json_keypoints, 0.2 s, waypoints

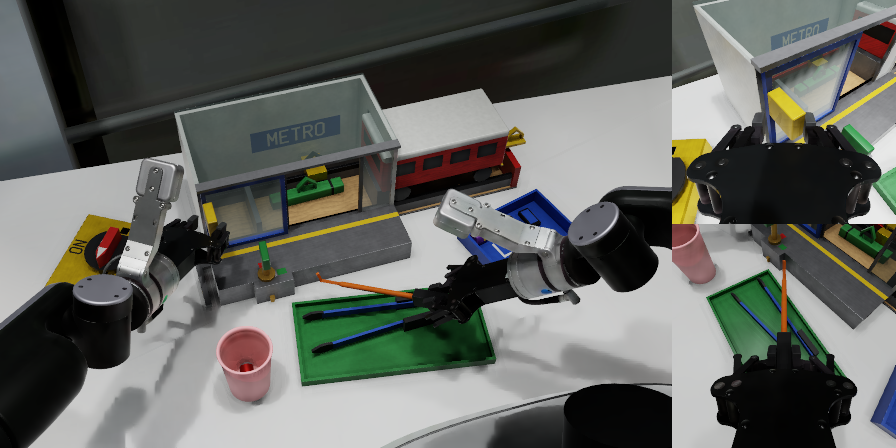R 424 -96 91, 43 55 -71, 79 -61 0, 15. L 583 166 121, 76 -49 -42, -54 -84 0, 32. Camera -133 180 951, 63 -16 -76, -25 -97 0
{"right": {"points": [372.7, -162.6, 177.0, 410.4, -85.4, 91.4, 437.8, -106.7, 91.3]}, "left": {"points": [491.6, 224.8, 172.2, 569.0, 144.1, 121.3, 597.2, 188.2, 121.3]}}

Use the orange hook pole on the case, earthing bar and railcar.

{"right": {"points": [396.6, -108.9, 213.3, 450.2, -57.0, 118.8, 462.0, -73.1, 118.8]}, "left": {"points": [491.4, 224.7, 171.9, 569.1, 144.4, 121.2, 596.9, 187.7, 121.4]}}
